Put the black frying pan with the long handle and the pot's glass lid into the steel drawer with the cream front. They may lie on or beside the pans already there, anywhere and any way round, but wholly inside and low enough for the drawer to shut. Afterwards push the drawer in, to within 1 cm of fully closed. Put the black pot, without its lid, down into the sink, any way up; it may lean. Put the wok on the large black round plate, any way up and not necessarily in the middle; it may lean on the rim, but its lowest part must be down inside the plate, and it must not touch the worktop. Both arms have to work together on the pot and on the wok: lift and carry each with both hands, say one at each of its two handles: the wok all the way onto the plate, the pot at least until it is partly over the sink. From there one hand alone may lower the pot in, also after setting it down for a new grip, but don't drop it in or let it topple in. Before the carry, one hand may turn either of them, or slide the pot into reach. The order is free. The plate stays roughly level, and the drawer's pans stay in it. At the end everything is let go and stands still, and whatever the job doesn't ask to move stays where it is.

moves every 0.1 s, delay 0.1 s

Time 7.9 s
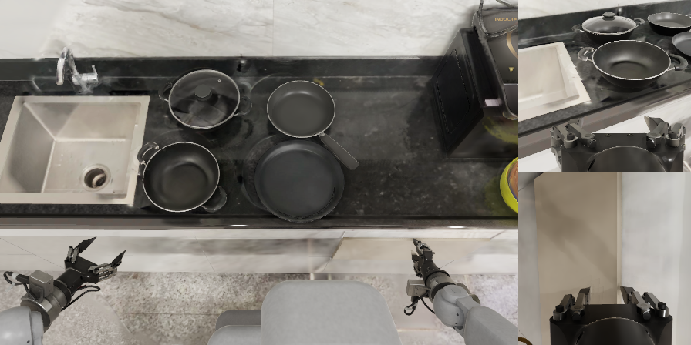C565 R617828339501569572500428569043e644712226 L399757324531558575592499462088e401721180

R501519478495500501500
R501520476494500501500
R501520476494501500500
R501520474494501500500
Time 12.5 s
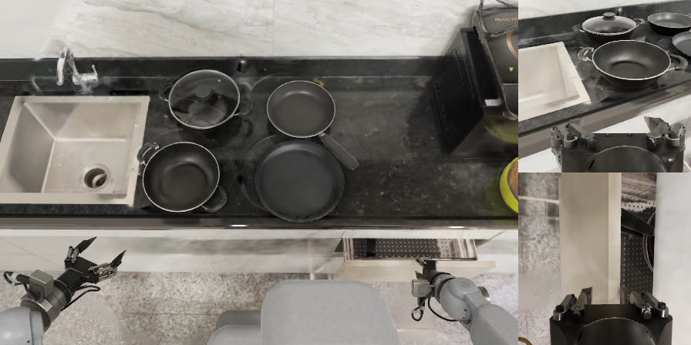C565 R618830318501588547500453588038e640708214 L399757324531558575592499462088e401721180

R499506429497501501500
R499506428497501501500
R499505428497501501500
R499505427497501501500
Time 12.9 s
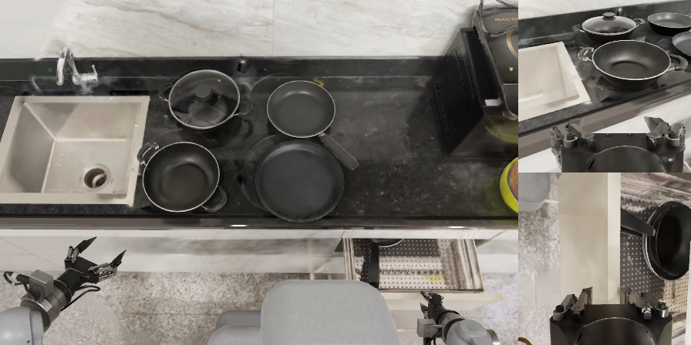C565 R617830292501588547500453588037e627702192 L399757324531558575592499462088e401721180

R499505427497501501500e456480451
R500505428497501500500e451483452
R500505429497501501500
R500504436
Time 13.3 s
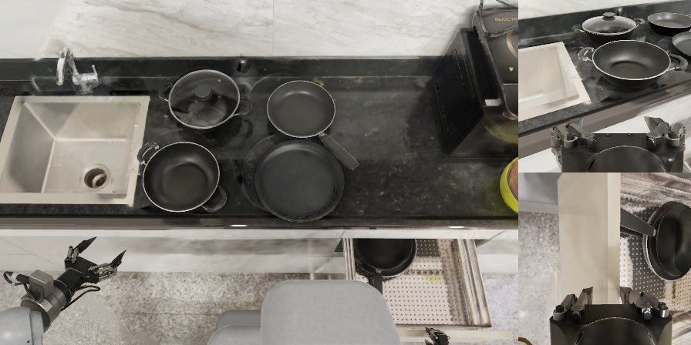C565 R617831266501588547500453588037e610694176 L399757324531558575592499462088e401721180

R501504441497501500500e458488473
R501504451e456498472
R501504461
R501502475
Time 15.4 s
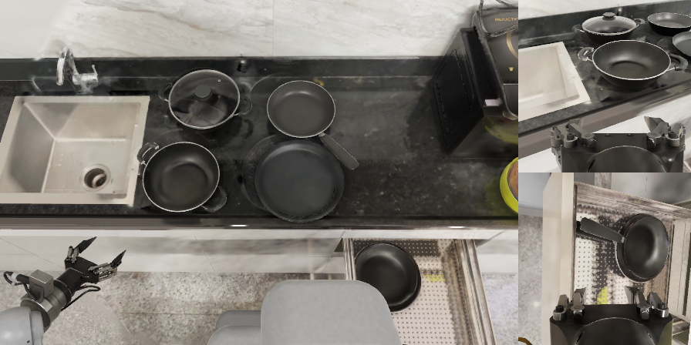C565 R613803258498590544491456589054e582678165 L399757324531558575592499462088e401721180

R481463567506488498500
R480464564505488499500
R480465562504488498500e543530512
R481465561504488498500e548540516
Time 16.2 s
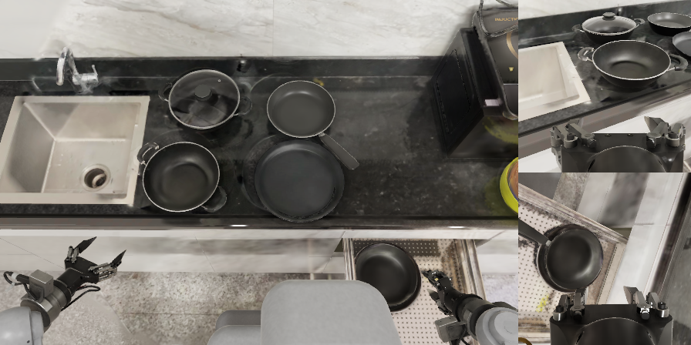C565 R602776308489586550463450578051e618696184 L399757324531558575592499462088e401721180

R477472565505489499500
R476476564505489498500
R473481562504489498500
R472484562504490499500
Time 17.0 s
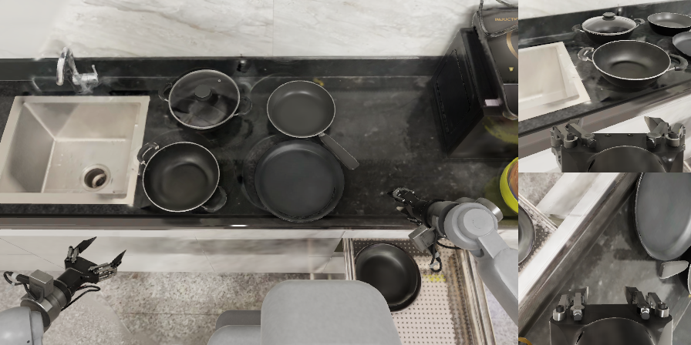C565 R583764360478582552439446558051e645705243 L399757324531558575592499462088e401721180

R468494561503490499500
R469493562504490499500
R469494562503490499500
R469494562503490499500
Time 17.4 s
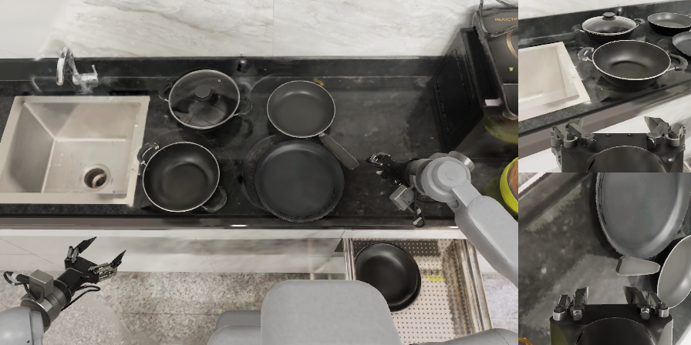C565 R572762382472581552430446547051e642705268 L399757324531558575592499462088e401721180

R470494562503491499500e472492558
R471495562503491499500e467490555
R474495557503492498500
R477496551502493499500
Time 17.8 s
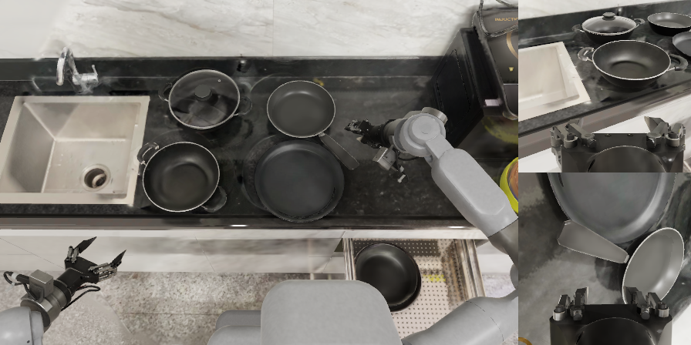C565 R560761408467580550423447534051e632703292 L399757324531558575592499462088e401721180

R487497529501496500500
R497498510
hold
R497499499
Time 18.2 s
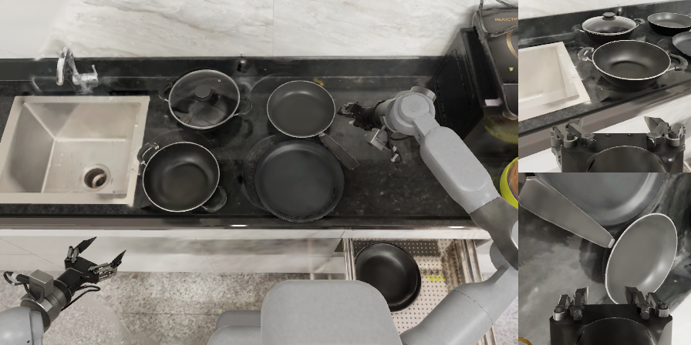C565 R557760418466580550421447530051e625703301 L399757324531558575592499462088e401721180

R497499499
R497499499
R498500500
hold
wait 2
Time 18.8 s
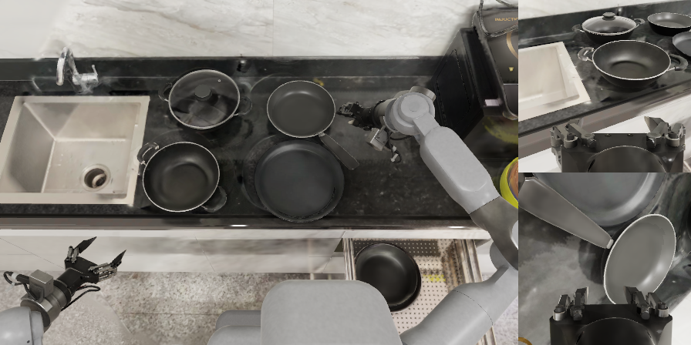C565 R556760418465579550421447530051e624703303 L399757324531558575592499462088e401721180

hold
R493513507
R487526515
R485535516
R488533518
R491526516
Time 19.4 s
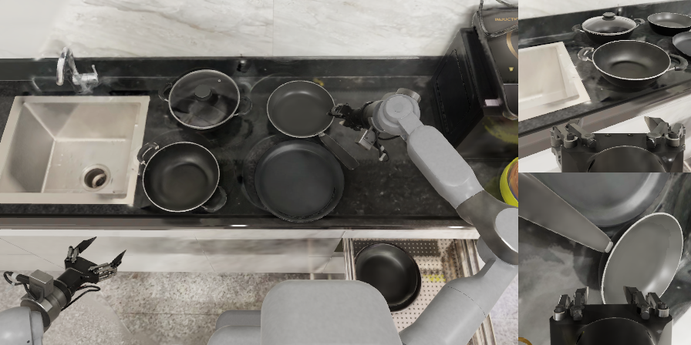C565 R550771425465579550421446529051e620706307 L399757324531558575592499462088e401721180

R495521512e487500510
R500511507500501500460e494496505
R502503503500501499460
R501498502500501500461
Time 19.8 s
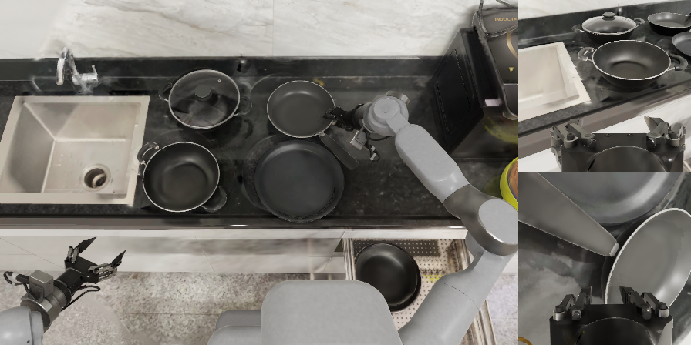C565 R548776428465580550421447529021e616707311 L399757324531558575592499462088e401721180

R501499501500500500480
R501499501500500500494
R501499501501500500494
R501499501501500500494
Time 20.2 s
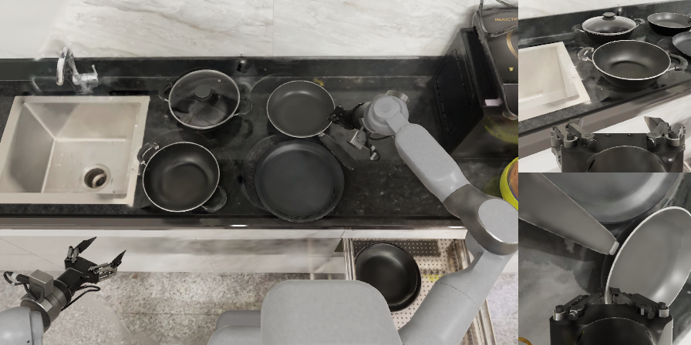C565 R548776428465580550420447529007e616706311 L399757324531558575592499462088e401721180

hold
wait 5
R500482500
R501465499
R506453489501501501494
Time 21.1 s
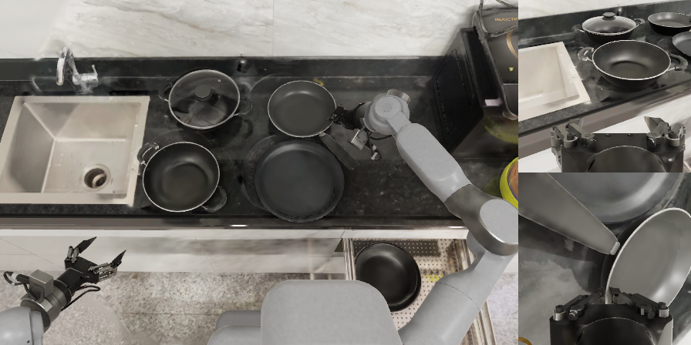C565 R550772427466580549420448530007e618705308 L399757324531558575592499462088e401721180

R511452477501502501494
R521471460501502500494
R524486449501503501494
R527496442500503501494
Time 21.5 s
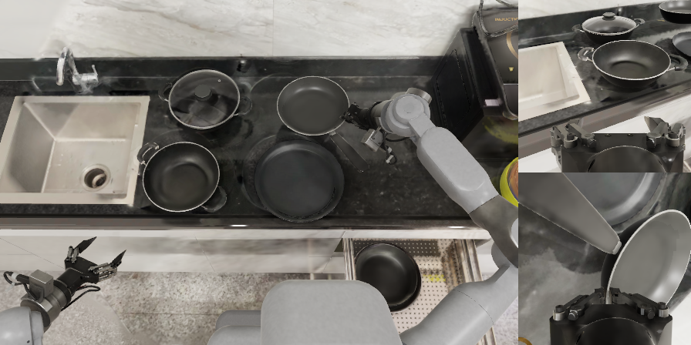C565 R559760412469580551422447535007e628701296 L399757324531558575592499462088e401721180

R524495443500502500494
R525495443501502500494
R525495443501503501494
R527496443501503500494
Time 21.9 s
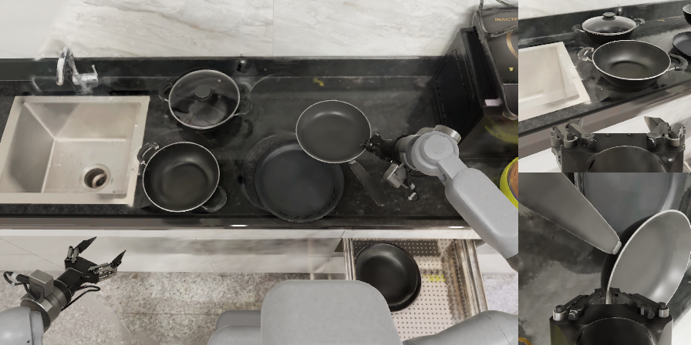C565 R572760388471580553425447539007e641702272 L399757324531558575592499462088e401721180

R526495445501503500494
R526494445501503500494
R527494445501503501494
R527495444501503501494
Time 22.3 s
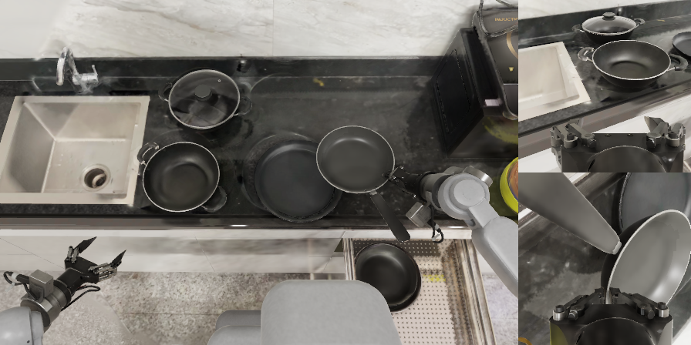C565 R583759364474580555427447543007e645705245 L399757324531558575592499462088e401721180

R528496445501504500494
R528496445500503500494
R528496446500503500494
R530496447501504500494e473521428
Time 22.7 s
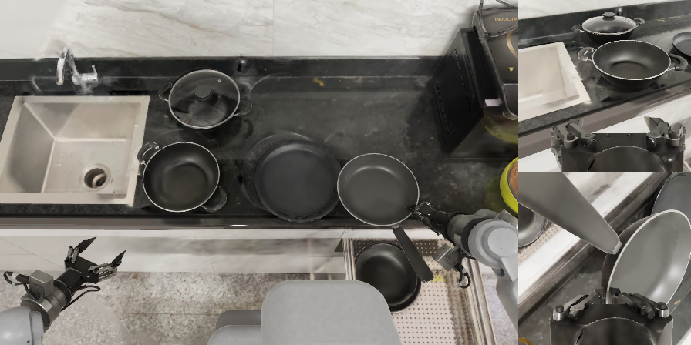C565 R596759340477580556430447547007e639710214 L399757324531558575592499462088e401721180

R529496446501504500494e466521429
R528497447501504500494
R530497447501504500494
R524499458501504500494
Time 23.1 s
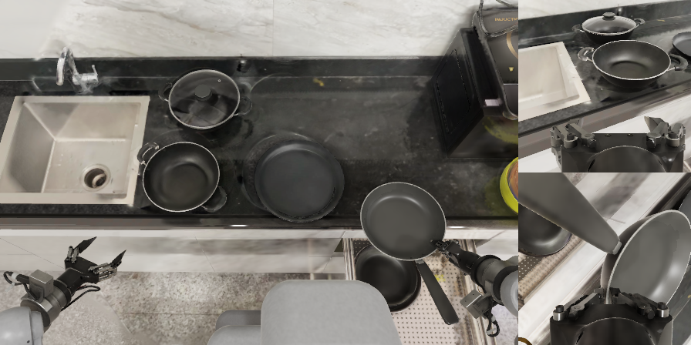C565 R608758317481580557432447551007e624711188 L399757324531558575592499462088e401721180

R518500470501503500494
R515504471499502500494e463403472
R518507467497502500494
R523520462497503500494
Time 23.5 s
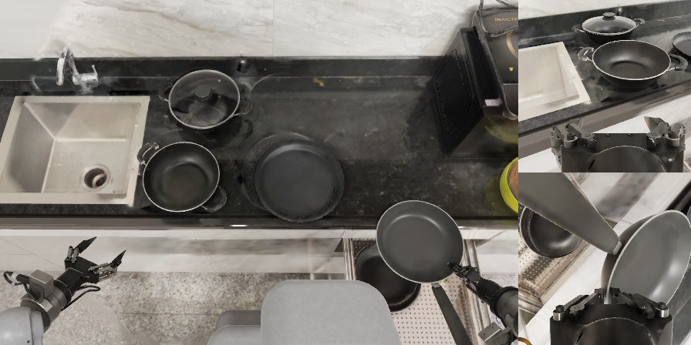C565 R614758305483579559434446552007e607692174 L399757324531558575592499462088e401721180

R526532456498504500494
R518549468499504501494
R508558485500502502494
R499561499501499503494
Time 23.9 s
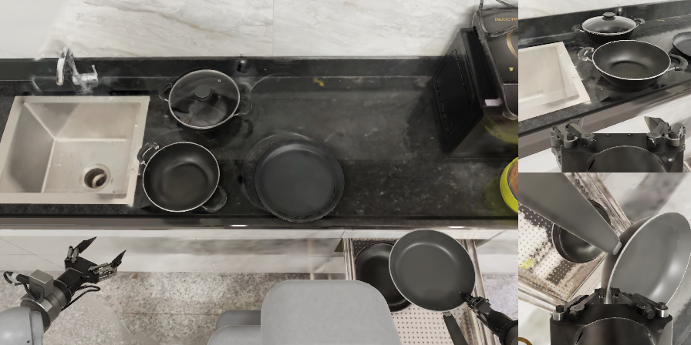C565 R622777292486580558435448555007e601686171 L399757324531558575592499462088e401721180

R499562503500497502494
R500563507500492502494
R502562509500489502494
R506563511500486501494
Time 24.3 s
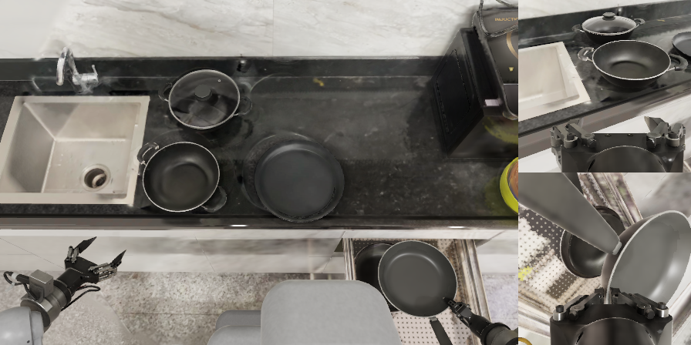C565 R622803294478580557429447547007e614699178 L399757324531558575592499462088e401721180

R508563512500484501494e551512554
R508559516499486501494e549508561
R508557516498489500494
R506546523499493500494
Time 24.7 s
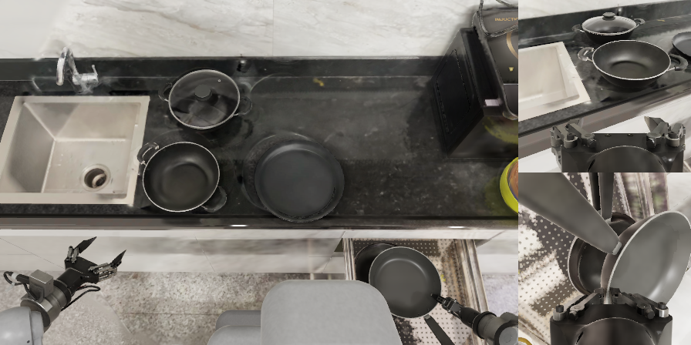C565 R624827301466579551421446531007e632705198 L399757324531558575592499462088e401721180

R504536529500497500494
R501528532
R500526529e517501555
R502515516e510498535
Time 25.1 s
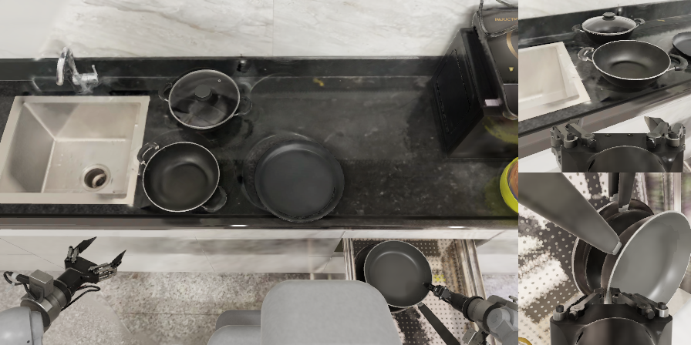C565 R624840313465579550421446529007e641710216 L399757324531558575592499462088e401721180

R502505503
R501501498
hold
hold
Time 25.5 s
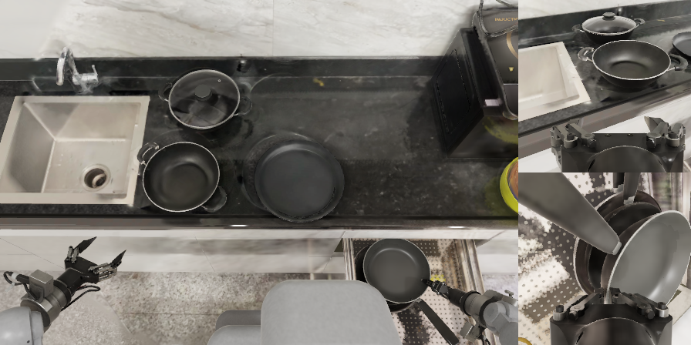C565 R625842314465579550421447529007e644709226 L399757324531558575592499462088e401721180

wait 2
R496510503
R492520504
R493523501
R496521499
R501517498
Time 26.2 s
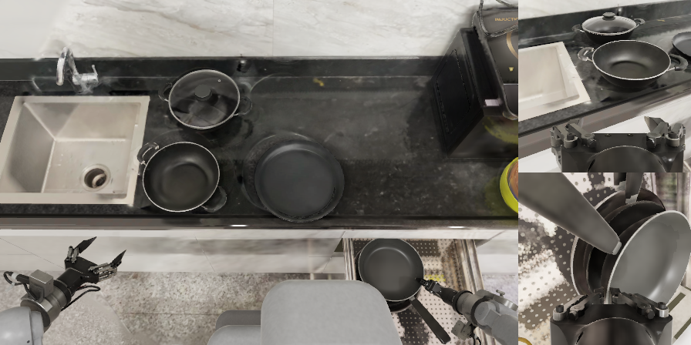C565 R622849315464579550421446529007e646709237 L399757324531558575592499462088e401721180

R500512500e494484576
R501508504e494474596
R506507502e492471600
R510503500500500497520e492471586
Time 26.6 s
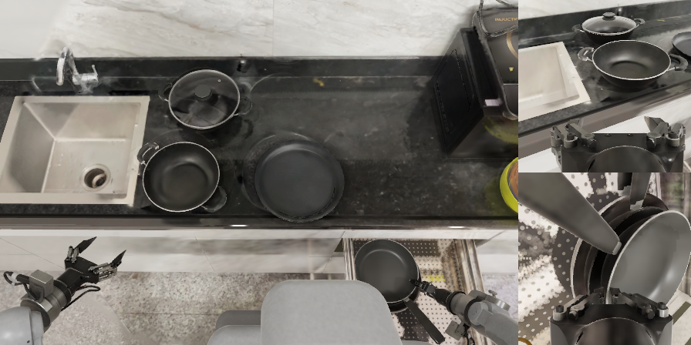C565 R619854316463579550422445528007e646712241 L399757324531558575592499462088e401721180

R506498502500501497520e493471576
R506497502500501498516e492473569
R504498500500500499505e492476563
R504498500e492479559
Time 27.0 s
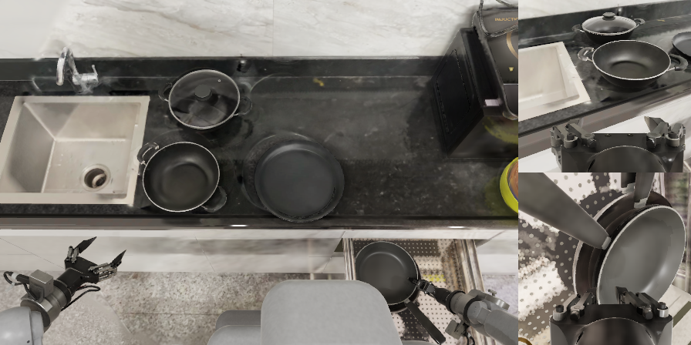C565 R620854316464579550421446529026e646710246 L399757324531558575592499462088e401721180

R504499499e493480555
R505498501e493482552
R505497502e493483548
R505497502e493484545
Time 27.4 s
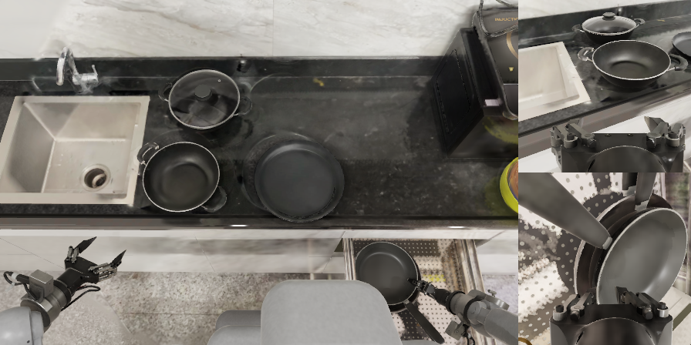C565 R620854316464579549421446529026e646709250 L399757324531558575592499462088e401721180

R507496502e494484541
R511495502e494484534
R514493502500501497500e496484525
R515492503501501497500e497486517
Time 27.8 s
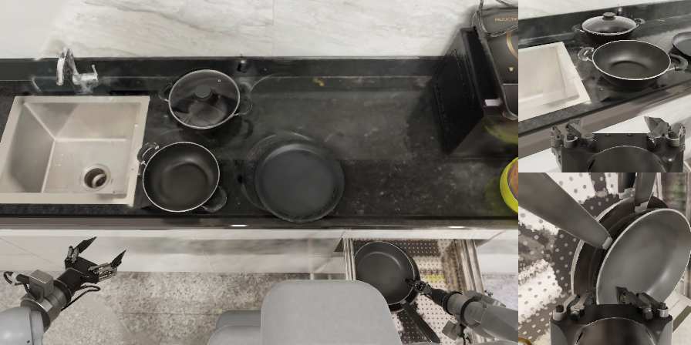C565 R618855316463579549421445529026e645708257 L399757324531558575592499462088e401721180

R514493503501501497500
R511496502
R509497502
R508497501
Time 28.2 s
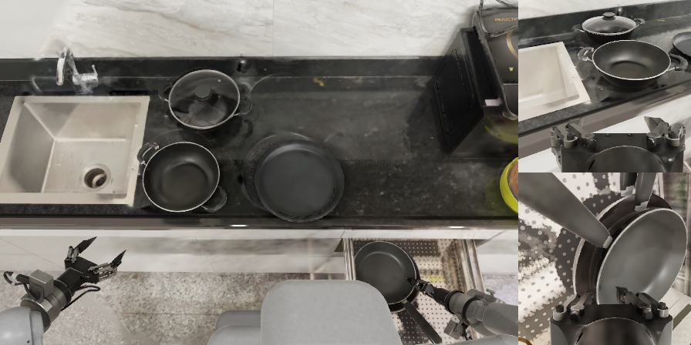C565 R619854316464579549421446528026e645705260 L399757324531558575592499462088e401721180

R508497501
R506499500
R504500499
R503500499
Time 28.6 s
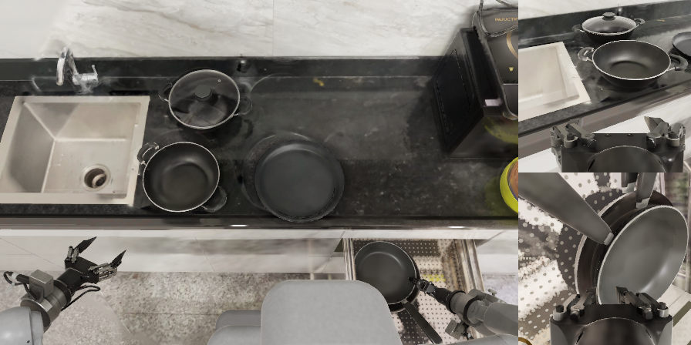C565 R620854316465579549420447529026e645705260 L399757324531558575592499462088e401721180

R503500499
hold
hold
hold
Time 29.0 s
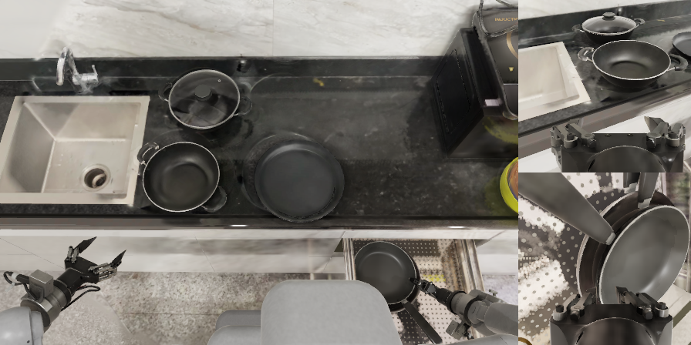C565 R621854316465580549420447529026e645706253 L399757324531558575592499462088e401721180

hold
R506486492
R510474485
R504481493501502502500
R503462506502505504505e491505438
R495447502499504506505e487494442
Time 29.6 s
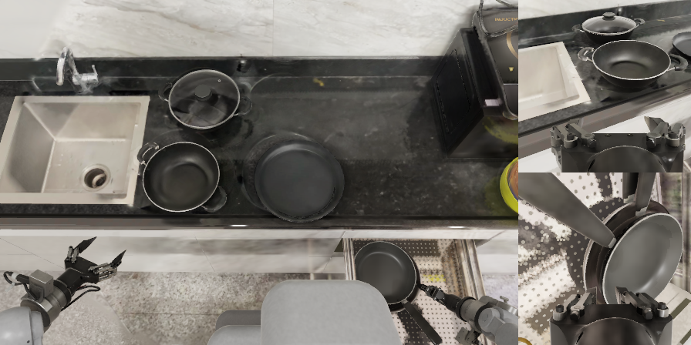C565 R623843311464579549422445531027e643708224 L399757324531558575592499462088e401721180

R488438504497507508513
R477435513495508510510
R472433517496508511515e493479482
R473435515496507511511e496471492
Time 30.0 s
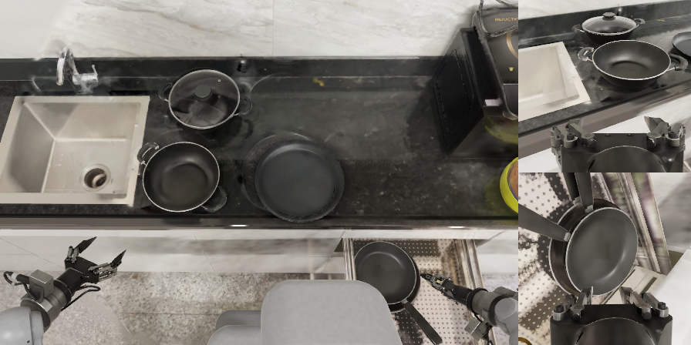C565 R618817315459577549436437544042e638705208 L399757324531558575592499462088e401721180

R473438509494506511516
R474437510495507511511
R472437513495508511515e495471498
R471439514494508511510e497464505
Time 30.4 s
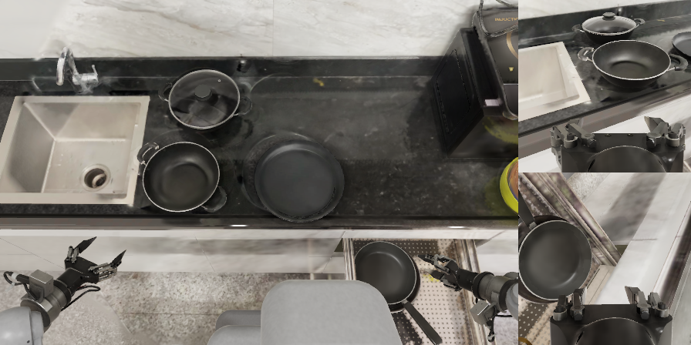C565 R607791320452572550455431557060e636696204 L399757324531558575592499462088e401721180

R466446516493507511513
R462450520494508511508
R454458526494508512509
R449465529494508512506e509496524
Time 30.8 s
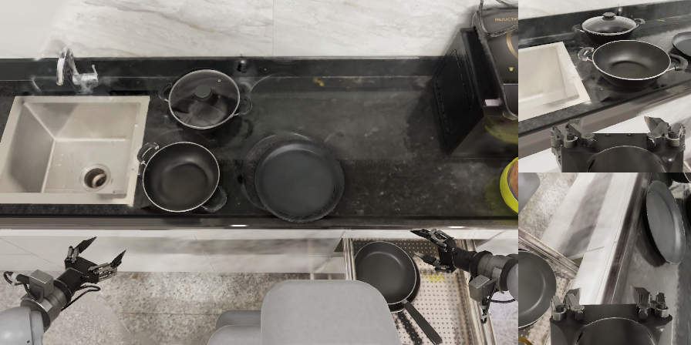C565 R596772329447568550474430567072e636689208 L399757324531558575592499462088e401721180

R444475532494508512505e513503533
R443483533493508512500
R440490533494507512500
R441492535495506511500
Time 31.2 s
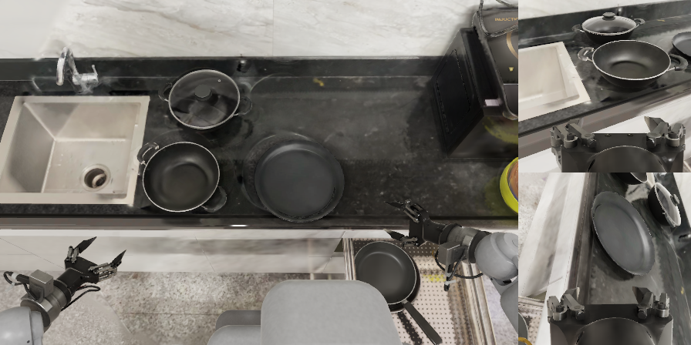C565 R572762346442561553500435576078e642694224 L399757324531558575592499462088e401721180

R440492535494506511500
R441491537495507511500
R442491537495508511500
R443492537495508512500
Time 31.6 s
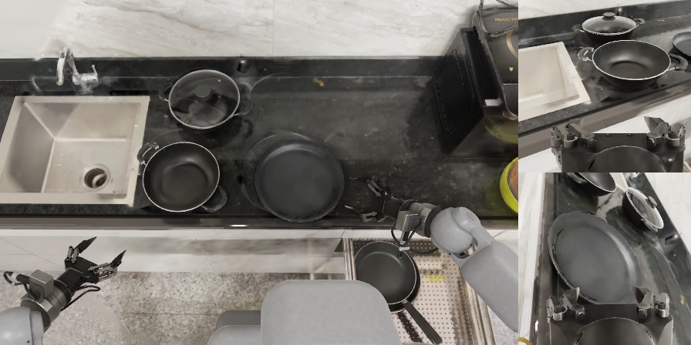C565 R551760361439557555517442579078e646705244 L399757324531558575592499462088e401721180

R443491538495508512500
R444492538495508511500e480547560
R444491538495508511500e472550558
R445493537494509512500
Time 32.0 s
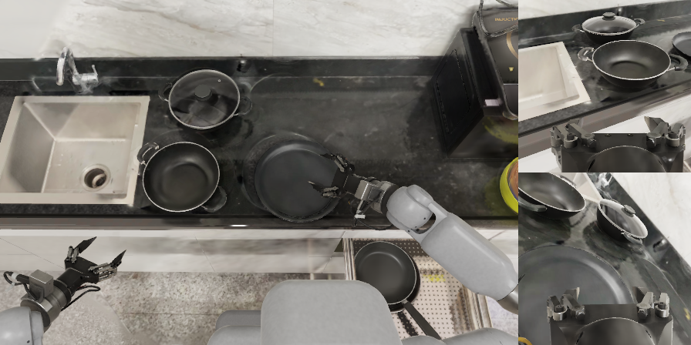C565 R526756380437550560539454580078e638723273 L399757324531558575592499462088e401721180

R445493539494509512500
R444492539494508512500
R445492540495508512500
R446492540495509511500
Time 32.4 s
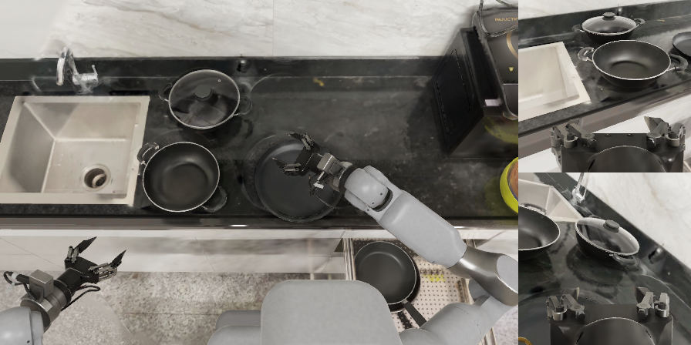C565 R503753397437543564556468577078e622738294 L399757324531558575592499462088e401721180

R446494539494509511500e446517540
R446493539493509512500e444512537
R447494541494509511500
R446495540494509511500
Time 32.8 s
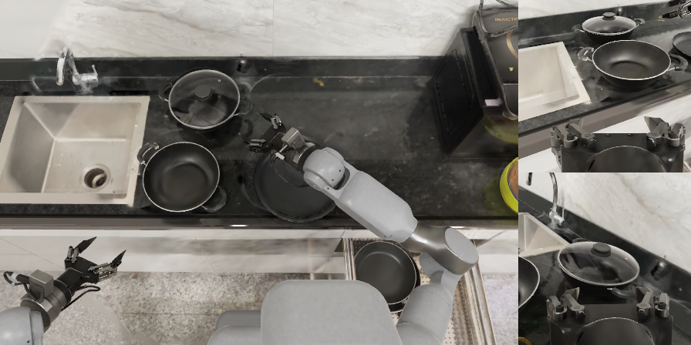C565 R480751413438538569569485570078e599745311 L399757324531558575592499462088e401721180

R449495539494509511500
R452494538494509511500e444494521
R475497523496505506500e471490513
R495500508
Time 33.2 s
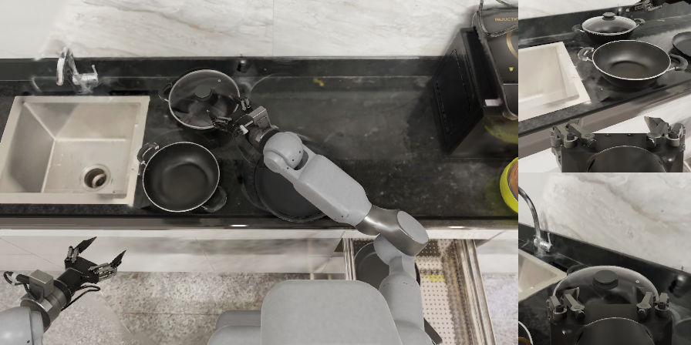C565 R462748427440534573577500564078e579747319 L399757324531558575592499462088e401721180

R503502503
hold
hold
R492506510
R484512519
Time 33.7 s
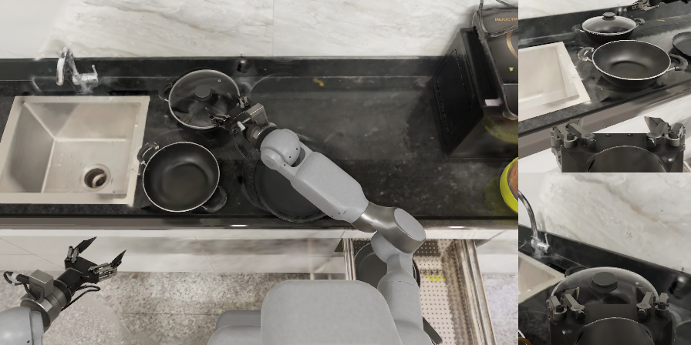C565 R462749429441534573578500563078e576745321 L399757324531558575592499462088e401721180

R478517525
R478518529e474479513
R482517527e476477512
R486515525
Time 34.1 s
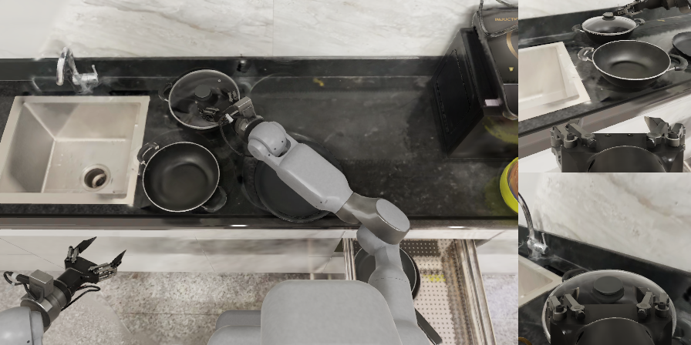C565 R454754438440534572577500564078e567741324 L399757324531558575592499462088e401721180

R488513519
R490511516
R496506510500501500460
R500502504500501500460e499494502
